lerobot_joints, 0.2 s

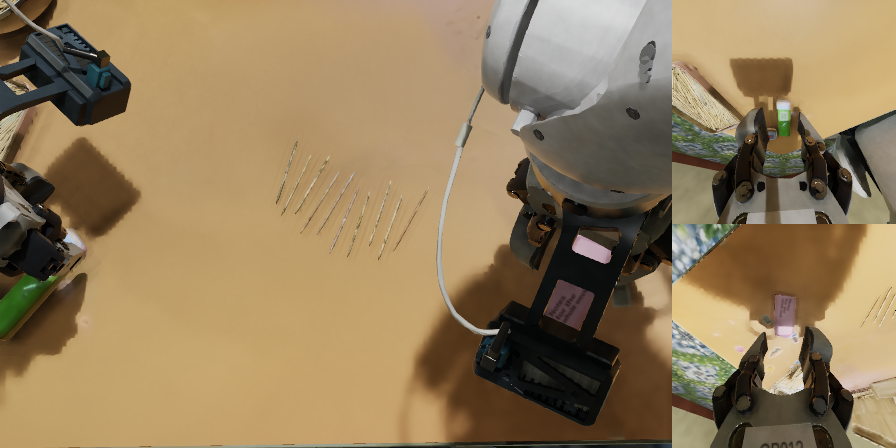R joints 16 -57 -63 -109 -87 -39 -3, 292 -198 31, -13 6 -99, 40 92 1, 45. L joints 39 -47 -1 -108 25 26 -71, 297 165 34, 1 0 -100, -64 -77 -1, 41. Camera 149 -203 714, 22 23 -95, 5 -97 -22
{"right_j1.pos": 16.2, "right_j2.pos": -57.4, "right_j3.pos": -62.7, "right_j4.pos": -109.0, "right_j5.pos": -87.0, "right_j6.pos": -38.9, "right_j7.pos": -3.1, "right_grip.pos": 36, "left_j1.pos": 39.3, "left_j2.pos": -47.5, "left_j3.pos": -1.3, "left_j4.pos": -107.6, "left_j5.pos": 25.3, "left_j6.pos": 25.5, "left_j7.pos": -71.0, "left_grip.pos": 32}

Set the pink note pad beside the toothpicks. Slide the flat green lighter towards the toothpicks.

{"right_j1.pos": 15.3, "right_j2.pos": -58.8, "right_j3.pos": -63.7, "right_j4.pos": -108.3, "right_j5.pos": -86.2, "right_j6.pos": -37.6, "right_j7.pos": -2.2, "right_grip.pos": 35, "left_j1.pos": 38.1, "left_j2.pos": -48.2, "left_j3.pos": 1.6, "left_j4.pos": -106.4, "left_j5.pos": 24.0, "left_j6.pos": 25.6, "left_j7.pos": -68.6, "left_grip.pos": 32}
